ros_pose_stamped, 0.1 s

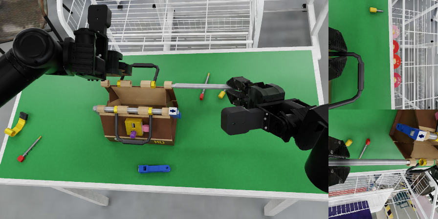R 539 -216 200, 61 50 -61, 71 -1 71, 14. L 592 86 185, 38 0 -92, -2 -100 -1, 8. Camera 157 -198 915, 40 19 -90, 10 -98 -16
right_pose: {position: {x: 0.5386, y: -0.2159, z: 0.1996}, orientation: {x: 0.563, y: 0.698, z: 0.434, w: 0.091}}
right_gripper: {position: 0.0137}
left_pose: {position: {x: 0.5922, y: 0.0861, z: 0.1851}, orientation: {x: -0.981, y: 0.012, z: -0.196, w: 0.001}}
left_gripper: {position: 0.0079}

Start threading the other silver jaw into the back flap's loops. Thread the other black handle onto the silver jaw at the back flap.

right_pose: {position: {x: 0.5387, y: -0.2068, z: 0.2006}, orientation: {x: 0.562, y: 0.698, z: 0.434, w: 0.090}}
right_gripper: {position: 0.0000}
left_pose: {position: {x: 0.5922, y: 0.0860, z: 0.1852}, orientation: {x: -0.980, y: 0.011, z: -0.197, w: 0.002}}
left_gripper: {position: 0.0000}
